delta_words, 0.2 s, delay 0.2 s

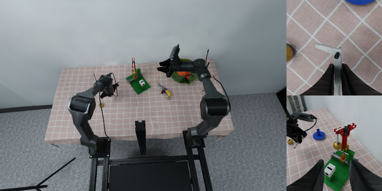R 89 724 568, -85 42 33, 37 1 93, 32. L -245 944 499, -9 99 11, 72 -1 69, 7. Camera 1011, -2 89 46, 100 2 0

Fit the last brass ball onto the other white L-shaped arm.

R right 0 open 1 L right 3 down 14 near 2 tipaway 3 ccw 43 tipright 5 close 7
